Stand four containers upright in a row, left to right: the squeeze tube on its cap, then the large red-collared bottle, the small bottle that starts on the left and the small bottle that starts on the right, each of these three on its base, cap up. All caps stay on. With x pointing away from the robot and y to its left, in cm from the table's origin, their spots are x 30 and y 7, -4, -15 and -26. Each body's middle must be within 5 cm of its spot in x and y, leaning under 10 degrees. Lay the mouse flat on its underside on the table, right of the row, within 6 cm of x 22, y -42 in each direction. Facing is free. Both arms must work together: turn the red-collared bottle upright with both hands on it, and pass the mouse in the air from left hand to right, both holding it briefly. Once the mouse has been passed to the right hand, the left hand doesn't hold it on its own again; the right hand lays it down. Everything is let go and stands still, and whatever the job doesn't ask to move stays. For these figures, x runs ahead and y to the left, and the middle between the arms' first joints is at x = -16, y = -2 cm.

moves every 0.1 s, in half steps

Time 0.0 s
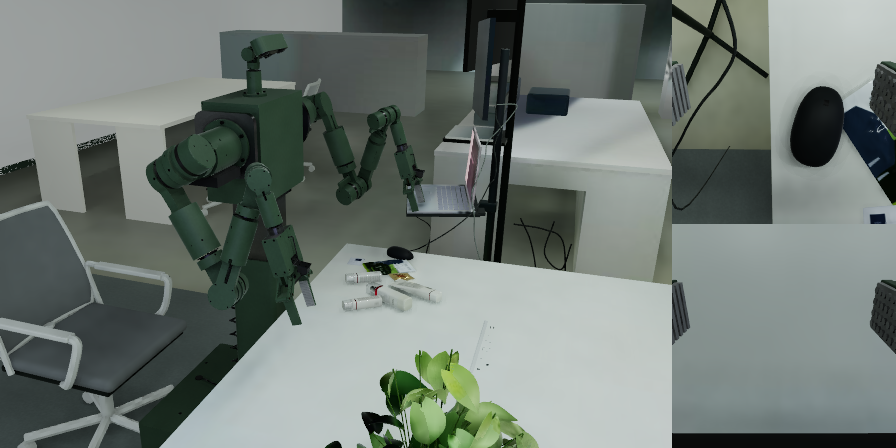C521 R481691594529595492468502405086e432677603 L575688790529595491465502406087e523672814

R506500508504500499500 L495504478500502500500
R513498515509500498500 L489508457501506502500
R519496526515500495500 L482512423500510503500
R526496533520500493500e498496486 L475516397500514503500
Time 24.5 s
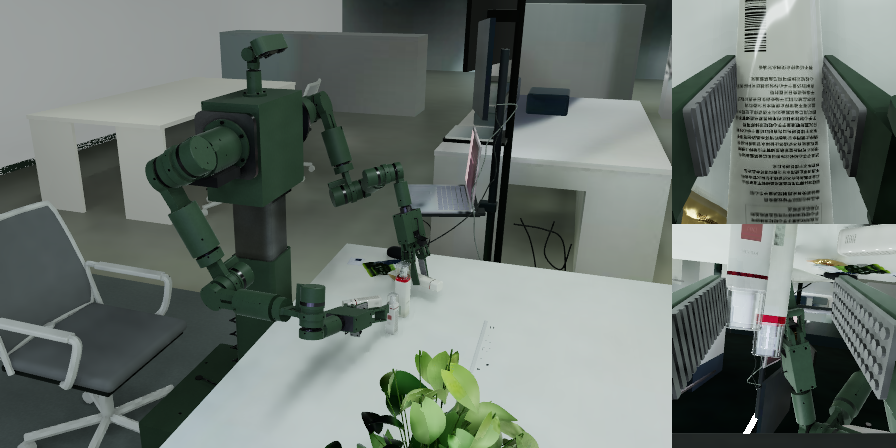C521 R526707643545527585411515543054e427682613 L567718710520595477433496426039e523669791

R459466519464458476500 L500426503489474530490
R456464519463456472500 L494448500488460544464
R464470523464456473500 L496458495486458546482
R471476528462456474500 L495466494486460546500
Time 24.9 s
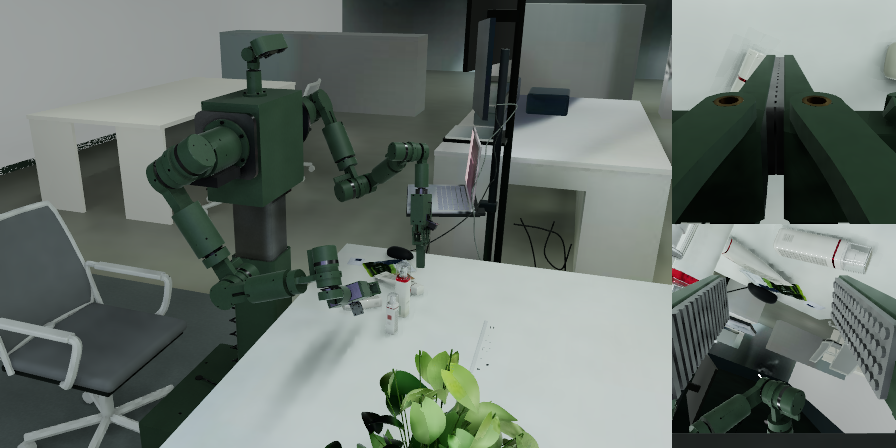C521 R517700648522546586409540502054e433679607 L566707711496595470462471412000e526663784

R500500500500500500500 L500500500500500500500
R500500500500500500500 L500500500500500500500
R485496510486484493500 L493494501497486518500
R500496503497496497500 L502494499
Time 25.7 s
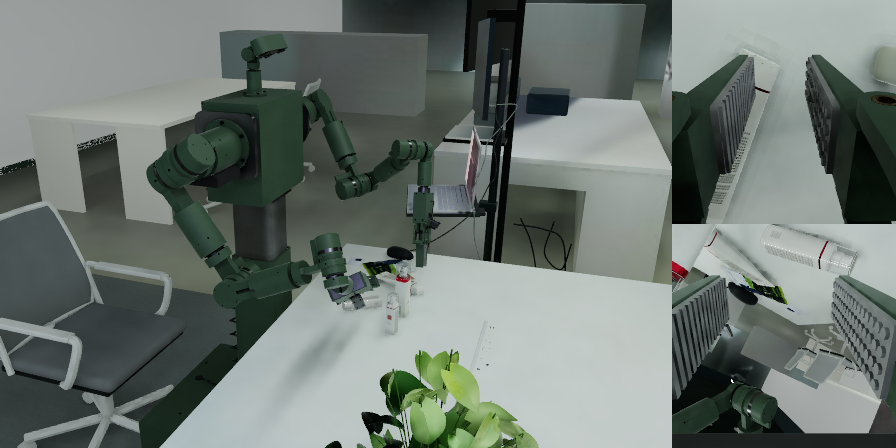C521 R516699649520548585410542497054e435678606 L566706709497596471461472412027e527661782

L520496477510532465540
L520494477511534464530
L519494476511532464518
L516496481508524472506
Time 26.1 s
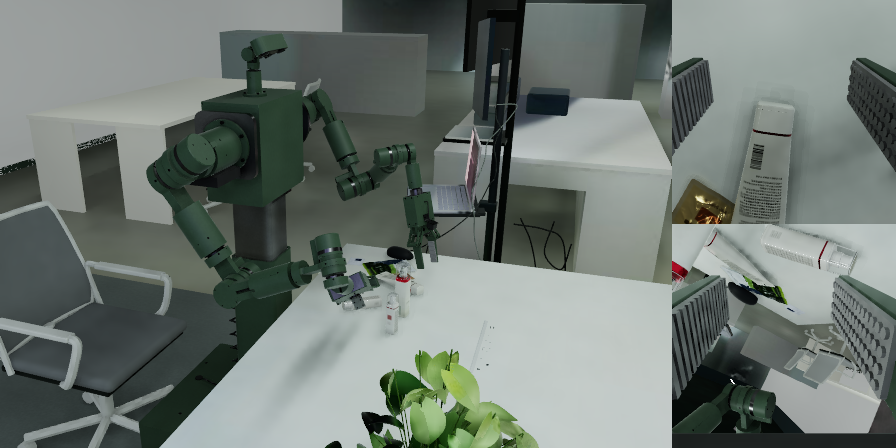C521 R516699649520548585410543497054e435678606 L571705704517596477435494424069e528659781

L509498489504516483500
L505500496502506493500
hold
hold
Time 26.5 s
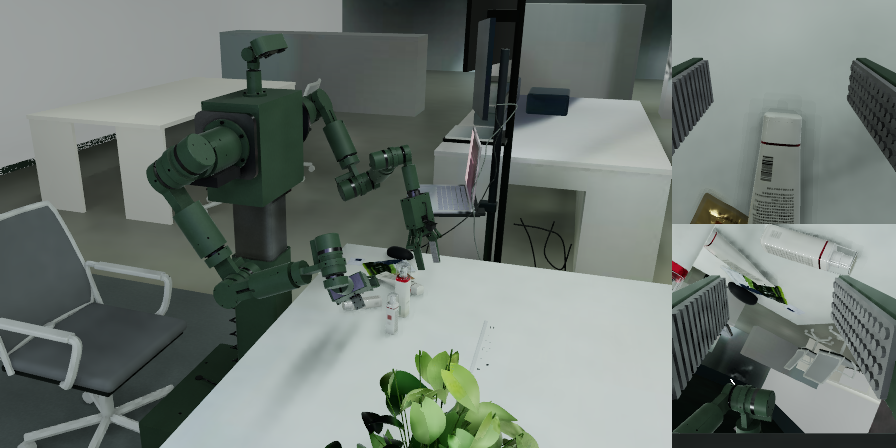C521 R516699649520548585410543497054e435678606 L572705703522595478430500429069e528660783

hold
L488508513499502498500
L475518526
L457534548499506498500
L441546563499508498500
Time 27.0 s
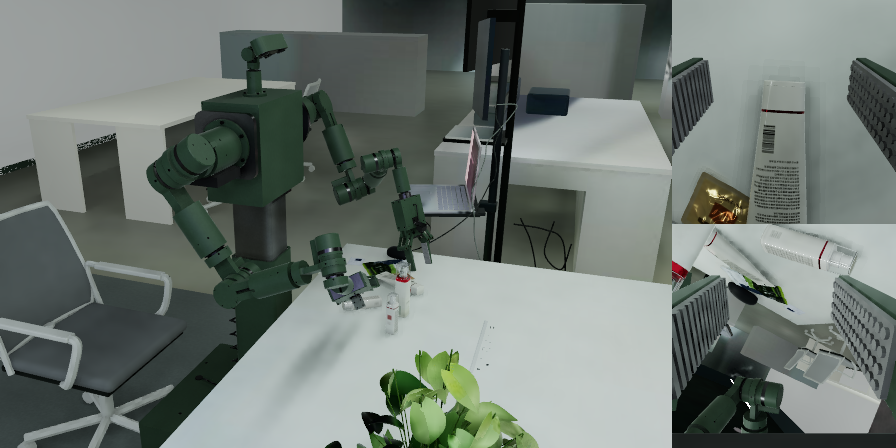C521 R516699649520548585410543497054e435678606 L565710710523594476427500431069e524667791

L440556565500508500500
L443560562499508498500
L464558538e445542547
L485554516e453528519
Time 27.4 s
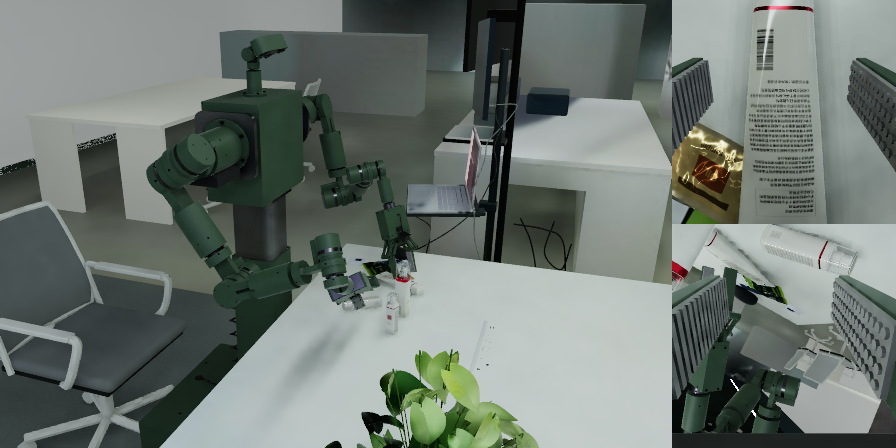C521 R516699649520548585410543497054e435678606 L556721720523594474424501435069e515677803

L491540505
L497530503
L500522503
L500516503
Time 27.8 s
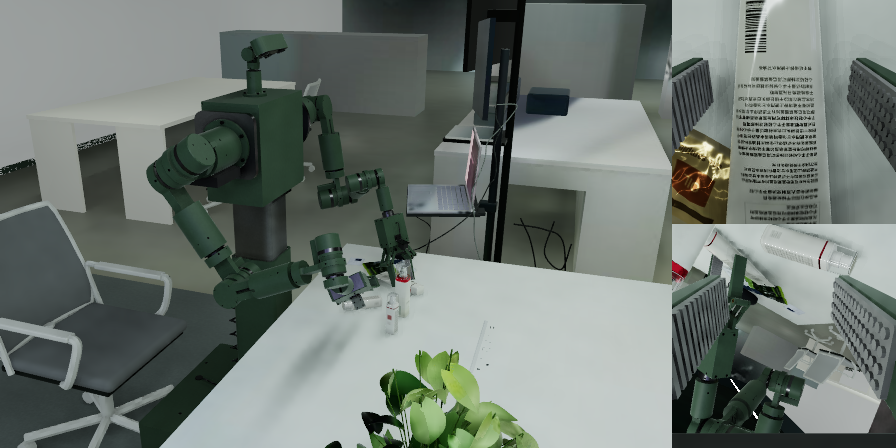C521 R516699649520548585410543497054e435678606 L555728721523594474425500434069e511679806

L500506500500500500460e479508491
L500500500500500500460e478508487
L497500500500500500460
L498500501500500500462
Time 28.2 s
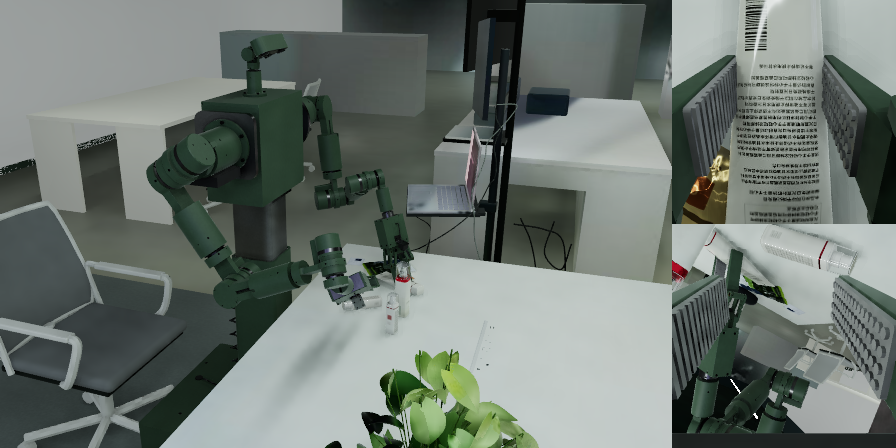C521 R516699649520548585410543497054e435678606 L555729721523594474425500434040e509680805

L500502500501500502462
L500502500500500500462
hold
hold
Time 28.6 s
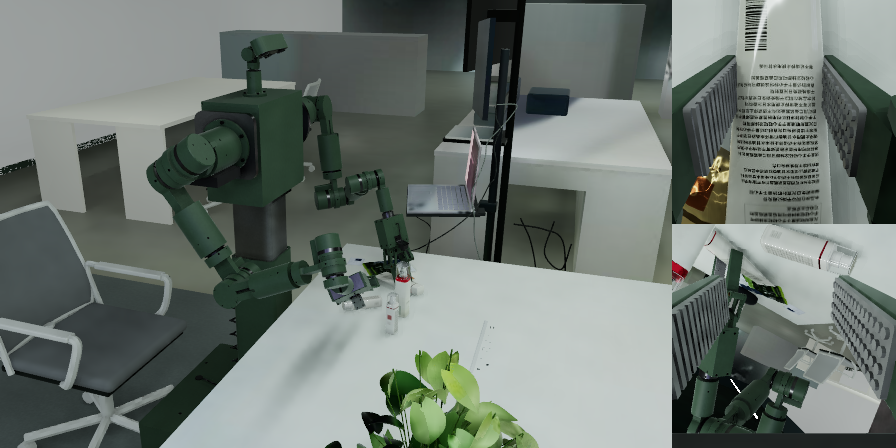C521 R516699649520548585410543497054e436678606 L555729721523594474425500434040e509680804

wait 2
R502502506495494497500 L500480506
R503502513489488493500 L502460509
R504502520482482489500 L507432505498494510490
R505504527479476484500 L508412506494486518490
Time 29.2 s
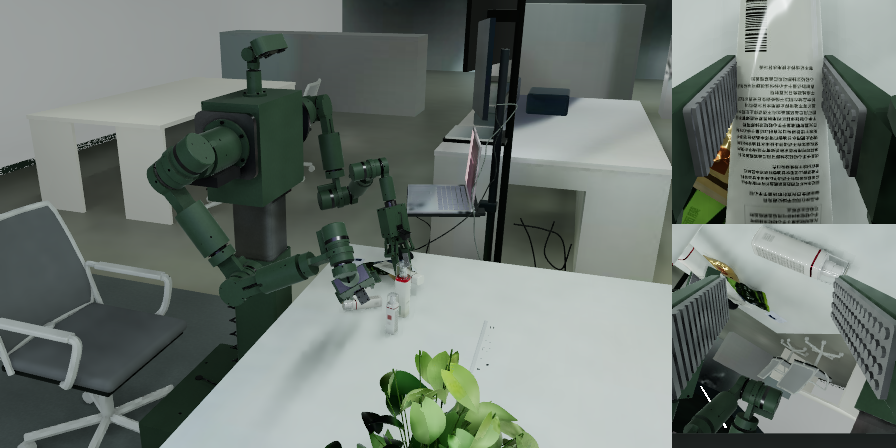C521 R517700652514556582414548482054e440676607 L555718723518595475427496432040e512677799

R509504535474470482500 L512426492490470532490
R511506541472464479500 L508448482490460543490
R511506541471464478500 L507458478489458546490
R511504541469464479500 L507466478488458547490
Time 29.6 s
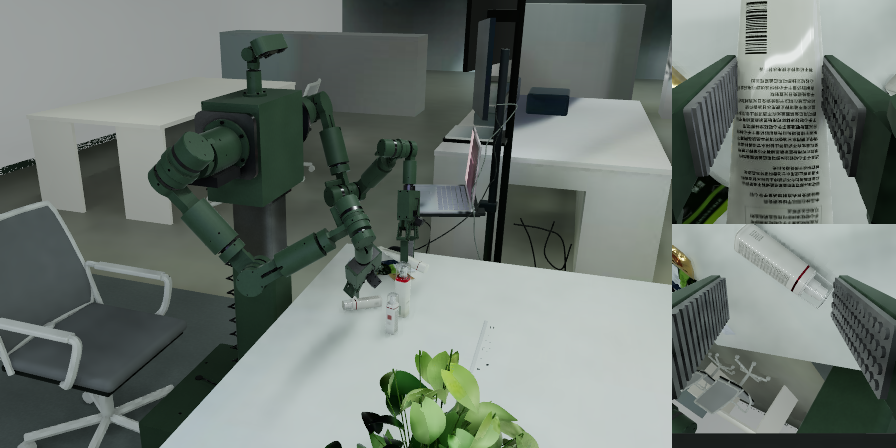C521 R519701661503572570431552449054e449671609 L557707720494595470457470415039e517669786

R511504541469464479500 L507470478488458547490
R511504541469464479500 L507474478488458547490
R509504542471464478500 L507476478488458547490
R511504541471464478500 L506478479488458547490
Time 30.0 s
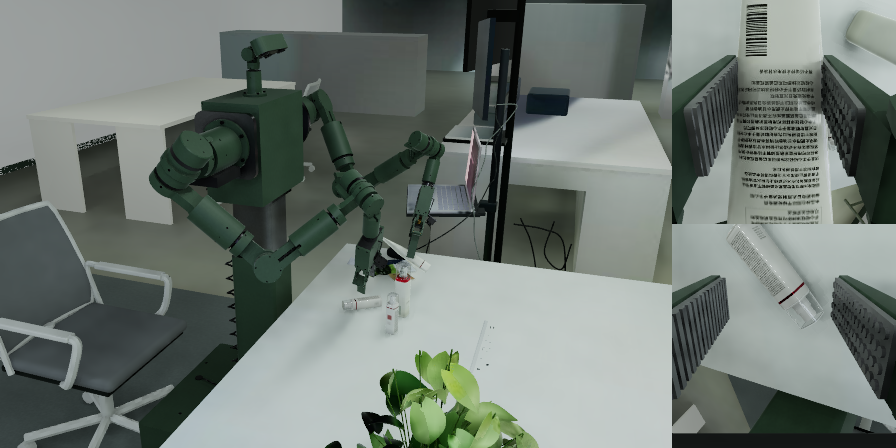C521 R521703669499584554455548424054e457666614 L558703716474587457496455411039e521663779

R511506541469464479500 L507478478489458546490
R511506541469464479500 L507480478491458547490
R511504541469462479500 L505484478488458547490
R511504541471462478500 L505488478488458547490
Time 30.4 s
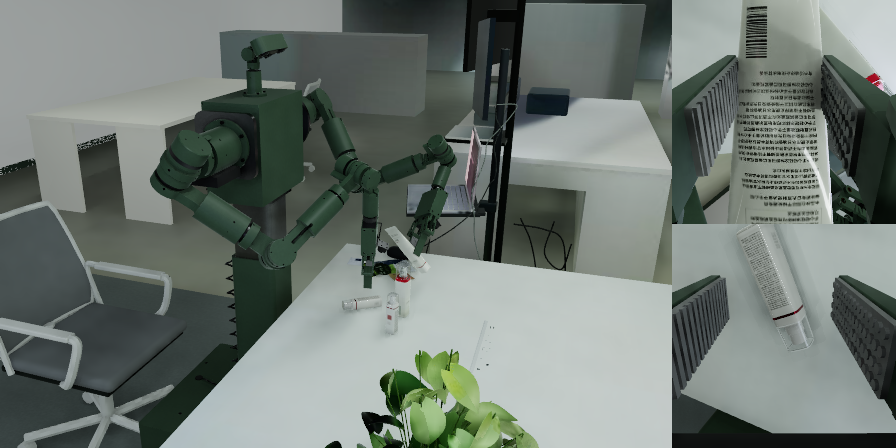C521 R524704679503596529491529405054e465659623 L559698711461567437548456424039e522660776

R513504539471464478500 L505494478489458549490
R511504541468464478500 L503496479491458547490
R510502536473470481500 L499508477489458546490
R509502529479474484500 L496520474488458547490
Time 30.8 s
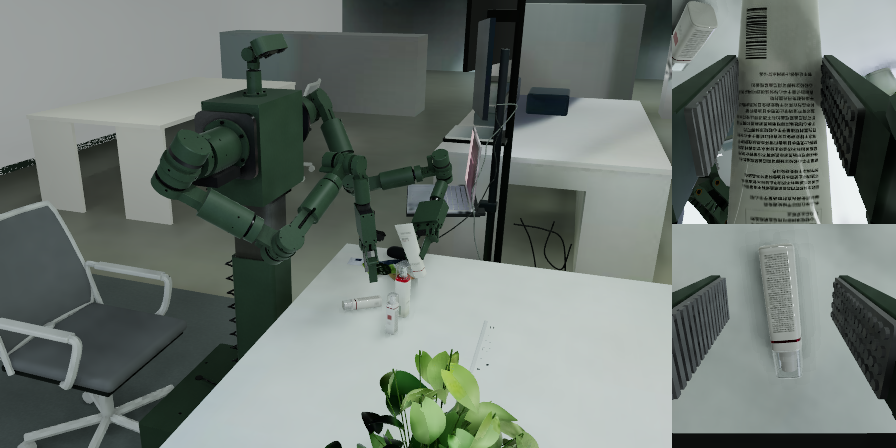C521 R526705687513599510518507402054e469654631 L560699705464547419583476449039e517662775

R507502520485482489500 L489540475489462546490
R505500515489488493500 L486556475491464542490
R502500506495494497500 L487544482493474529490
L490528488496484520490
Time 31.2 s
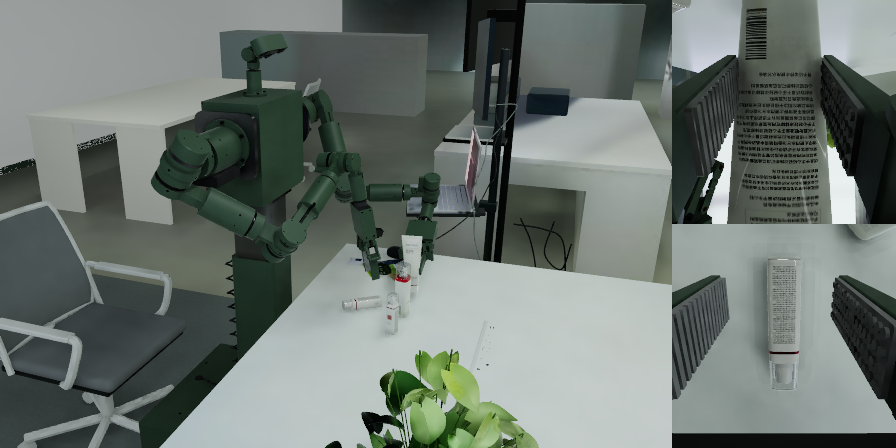C521 R527705690517598505526500404054e470652634 L558708700474533409596497471039e508666774

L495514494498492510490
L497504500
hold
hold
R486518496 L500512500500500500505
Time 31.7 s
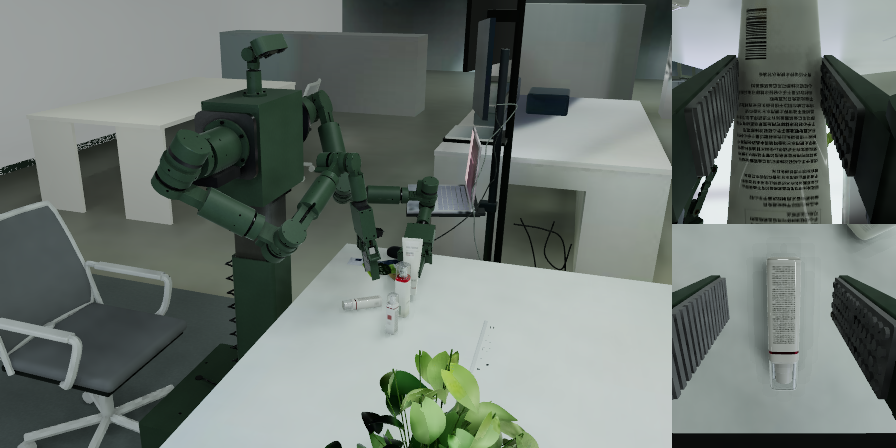C521 R526706689517598505526500403054e469654633 L557710700475531408596500473039e507667774

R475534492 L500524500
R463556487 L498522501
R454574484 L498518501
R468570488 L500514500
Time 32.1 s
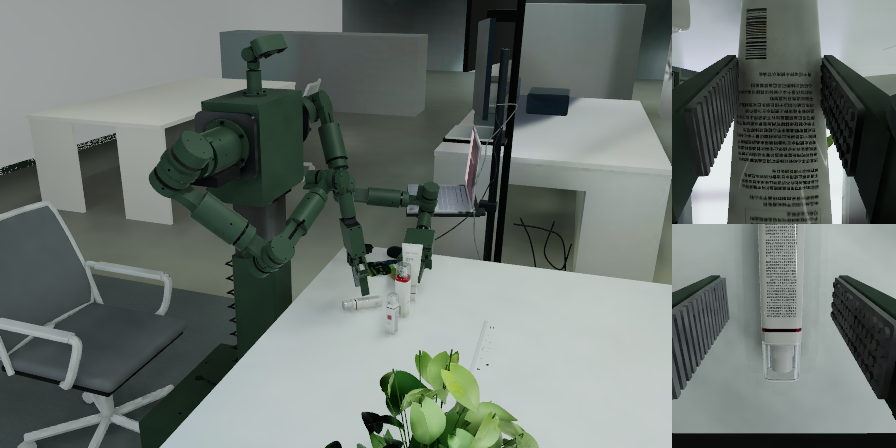C521 R519719687518598505526500403054e462662629 L557714700475531408596500473039e507667776

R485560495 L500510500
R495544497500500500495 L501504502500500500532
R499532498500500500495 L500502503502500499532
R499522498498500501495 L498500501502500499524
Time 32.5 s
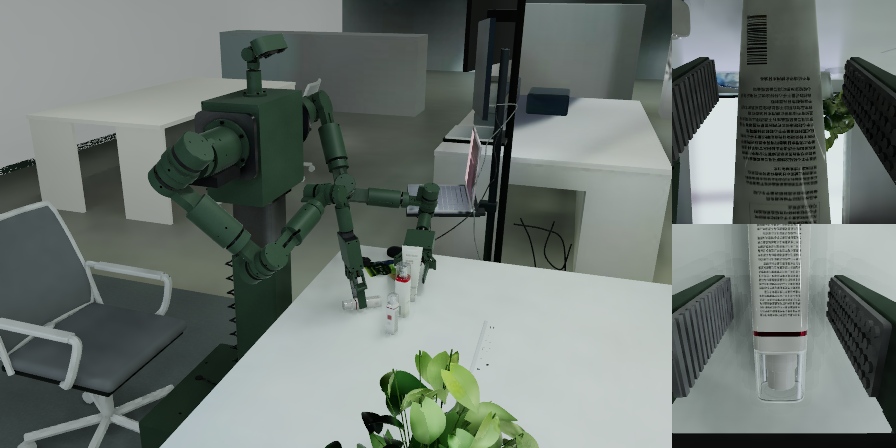C521 R518727686517598505526500403049e458665627 L557715700475532409596499474067e507668776

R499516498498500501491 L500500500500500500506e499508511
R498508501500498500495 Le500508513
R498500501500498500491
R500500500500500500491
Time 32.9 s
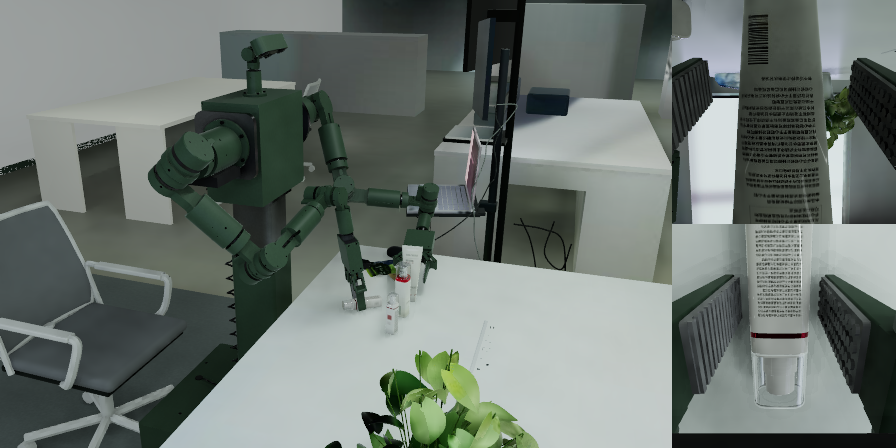C521 R518729686517598505526500403041e458666627 L557715700475532409596500473070e507668777

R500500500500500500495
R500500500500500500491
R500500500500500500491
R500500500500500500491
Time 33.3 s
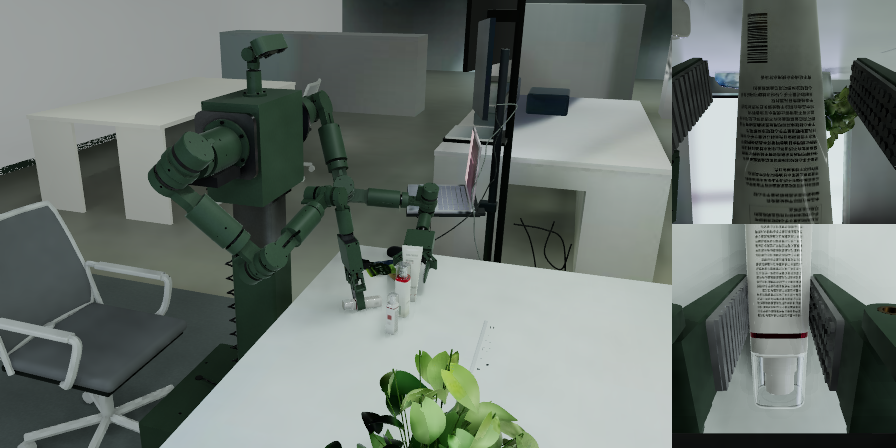C521 R518729686517598505526500403028e458666627 L557715700475532409596499473070e507669777

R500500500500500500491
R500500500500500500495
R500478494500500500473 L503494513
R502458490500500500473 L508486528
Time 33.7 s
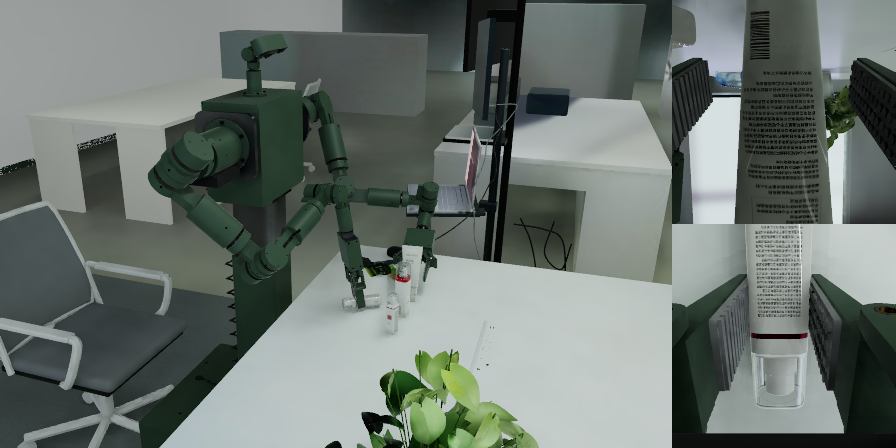C521 R518726685517598504526500403027e458665627 L558714702475532409596500473070e508669778

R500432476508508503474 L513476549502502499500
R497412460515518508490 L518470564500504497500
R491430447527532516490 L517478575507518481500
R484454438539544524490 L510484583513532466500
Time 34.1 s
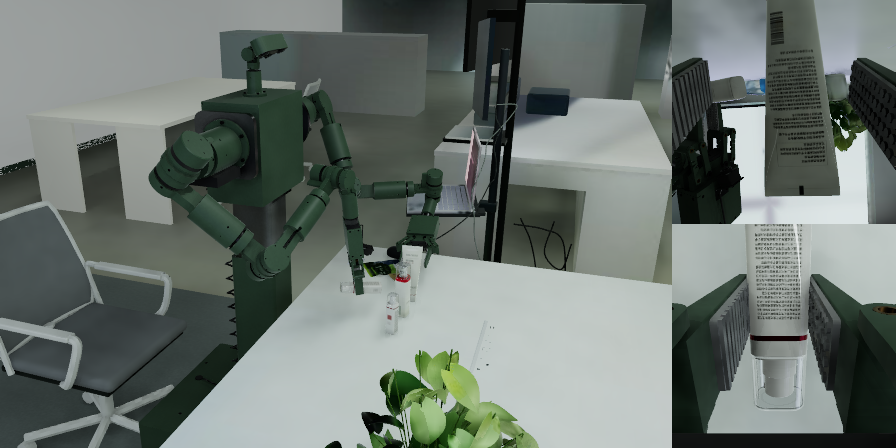C521 R516710676509598518506518402027e459665621 L560709717468538413592491463070e514669784

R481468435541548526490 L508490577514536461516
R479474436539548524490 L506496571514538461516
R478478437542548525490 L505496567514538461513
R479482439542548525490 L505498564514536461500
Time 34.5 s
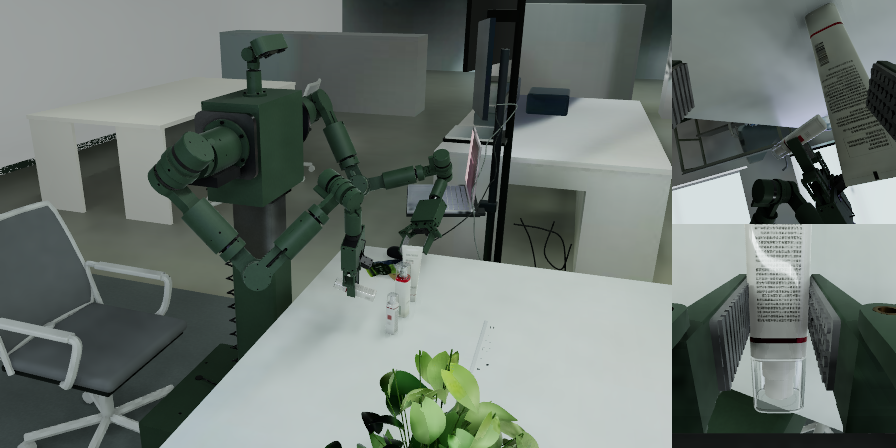C521 R511704662502588547465545418027e449671611 L561707733460558429571471436084e523667791

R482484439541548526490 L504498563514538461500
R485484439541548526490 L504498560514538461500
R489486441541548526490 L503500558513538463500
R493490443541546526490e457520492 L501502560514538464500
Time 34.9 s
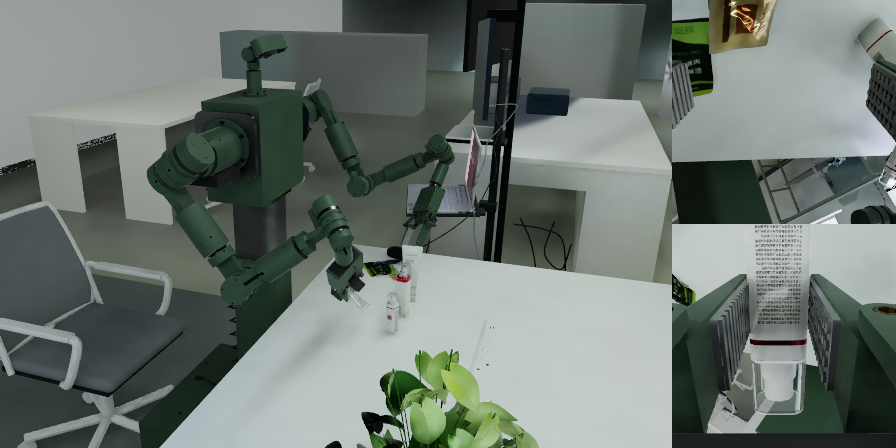C521 R508701648509570571430555454027e439676605 L561707747461577449538463415084e526667797

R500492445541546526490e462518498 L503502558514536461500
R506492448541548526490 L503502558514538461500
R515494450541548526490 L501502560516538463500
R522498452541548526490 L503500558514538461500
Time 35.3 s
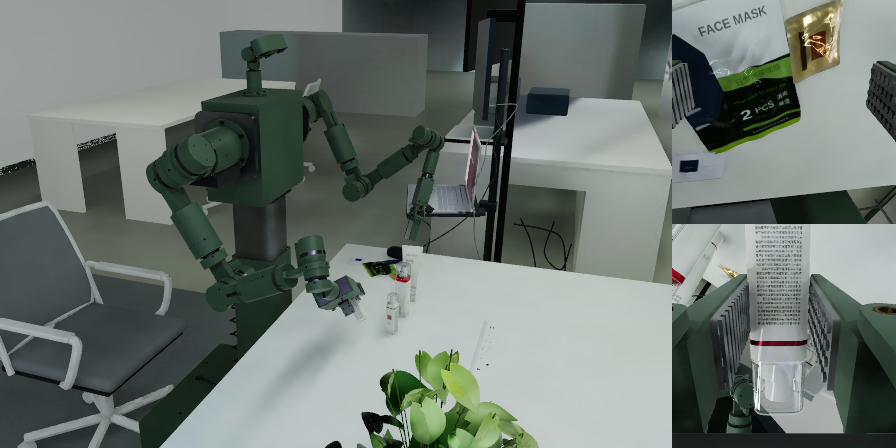C521 R511699637526548584411546502027e431679605 L562707760475592468500467405084e525669804

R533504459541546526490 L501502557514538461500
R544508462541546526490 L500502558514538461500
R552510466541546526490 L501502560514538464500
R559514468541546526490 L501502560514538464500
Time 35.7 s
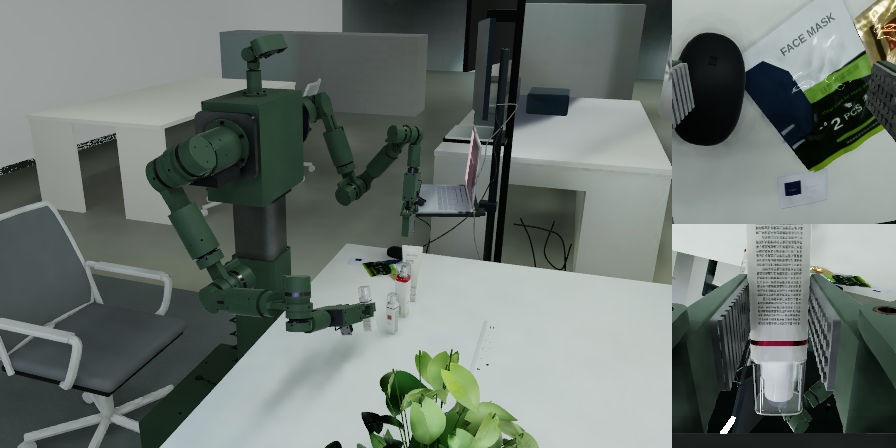C521 R522701628550529582413520546027e426682609 L563707773497599483464483408084e521673815

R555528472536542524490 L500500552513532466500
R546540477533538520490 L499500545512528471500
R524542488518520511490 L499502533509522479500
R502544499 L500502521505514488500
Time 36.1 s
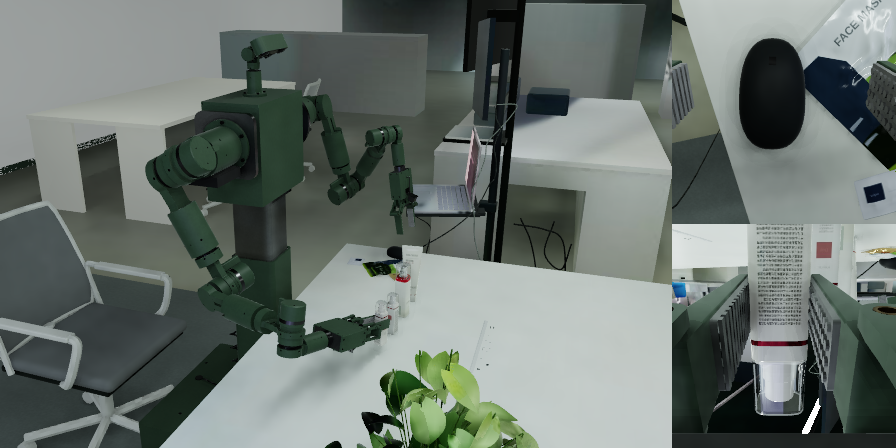C521 R529710624563521574424500565027e424684614 L563707781514599490445499416084e517675827

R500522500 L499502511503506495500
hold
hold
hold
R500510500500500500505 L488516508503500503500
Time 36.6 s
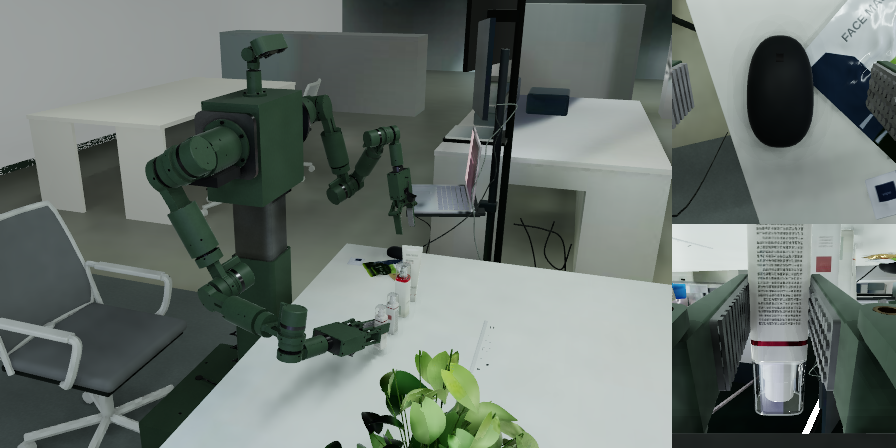C521 R529711624563521574424500565027e424684614 L563707782515598490444500417084e517675829

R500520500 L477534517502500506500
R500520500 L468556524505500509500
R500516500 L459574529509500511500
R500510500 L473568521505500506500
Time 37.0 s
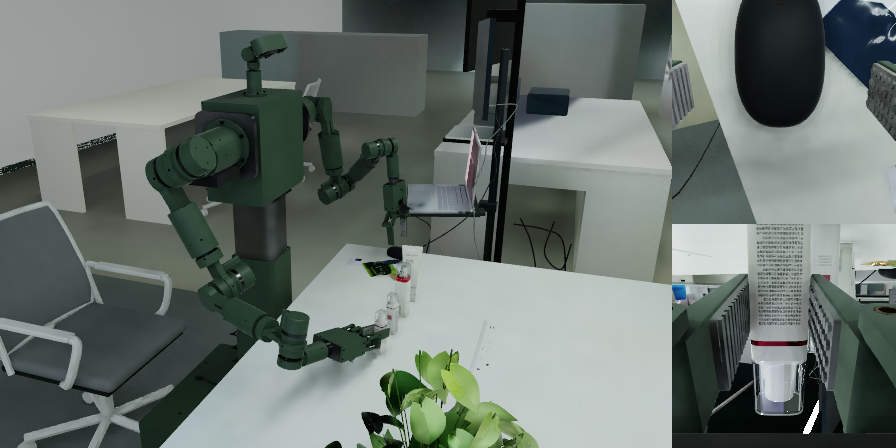C521 R529715625563521574424500565027e424683613 L556720787509599494444500417084e508678835

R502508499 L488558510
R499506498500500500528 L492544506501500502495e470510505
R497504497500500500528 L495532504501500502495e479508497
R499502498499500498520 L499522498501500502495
